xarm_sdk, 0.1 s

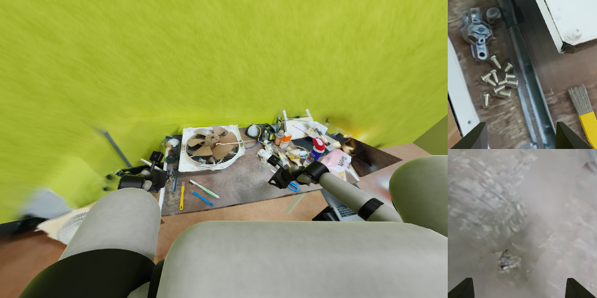R 472 -181 61, 33 38 -86, 74 -68 -1, 45. L 457 339 112, 63 -14 -77, -21 -98 0, 34. Base. Camera 63 59 702, 69 1 -72, 1 -100 0
right.set_servo_cartesian([472.4, -181.1, 61.2, -179.1, -30.5, 47.1])
right.set_gripper_position(430)
left.set_servo_cartesian([456.6, 338.8, 111.9, 179.8, -39.9, -12.0])
left.set_gripper_position(321)
base.move(0.0, 0.0, 0.0)

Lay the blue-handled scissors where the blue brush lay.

right.set_servo_cartesian([479.0, -195.1, 66.0, -179.3, -30.1, 46.7])
right.set_gripper_position(433)
left.set_servo_cartesian([456.6, 338.9, 111.9, 179.8, -39.9, -12.0])
left.set_gripper_position(328)
